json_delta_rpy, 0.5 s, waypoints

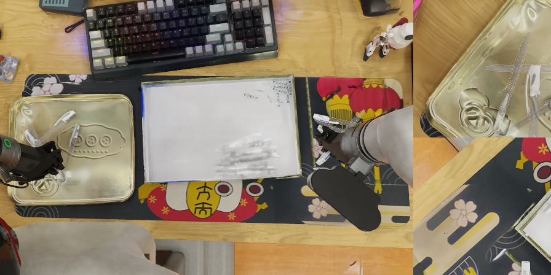R 189 -401 64, 0 1 -100, 66 75 0, 8. L 158 108 64, -12 -10 -99, 66 -75 -1, 7. Camera 149 -202 714, 10 4 -99, 0 -100 -4

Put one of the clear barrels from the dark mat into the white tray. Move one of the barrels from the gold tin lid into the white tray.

{"right": {"position": {"x": 2.4, "y": 30.2, "z": 0.3}, "rotation": {"roll": -0.2, "pitch": -0.1, "yaw": -5.0}, "grip": 0.00}, "left": {"position": {"x": 1.7, "y": -7.9, "z": 0.0}, "rotation": {"roll": 0.0, "pitch": -0.5, "yaw": 7.7}, "grip": 0.00}}
